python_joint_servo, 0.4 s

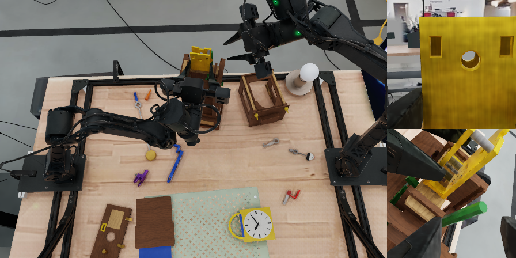R joints -40 92 100 -47 -27 -58, 227 -78 360, 10 82 -56, 83 24 51, 34. L joints 5 115 77 61 -72 22, 202 3 329, 97 -20 13, -20 -98 0, 52. Camera -287 1 1009, 41 3 -91, -1 -100 -4
right.servo_j([-0.706, 1.607, 1.746, -0.812, -0.477, -1.019])
right.gripper.move(0.034)
left.servo_j([0.085, 2.008, 1.352, 1.067, -1.262, 0.388])
left.gripper.move(0.052)

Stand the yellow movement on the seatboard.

left.servo_j([0.085, 2.012, 1.347, 1.073, -1.264, 0.388])
left.gripper.move(0.011)
